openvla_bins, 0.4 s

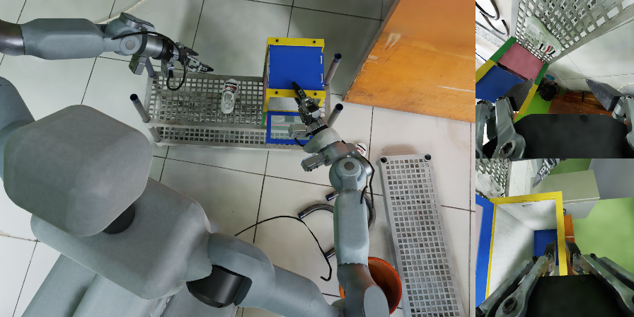R 163 -206 1139, -43 -86 27, 0 -30 -95, 20. L -104 -310 1277, 69 6 72, -54 -63 56, 99. Camera 1521, 0 -29 -96

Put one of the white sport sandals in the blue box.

133 144 124 126 127 128 71 128 128 128 128 128 128 250
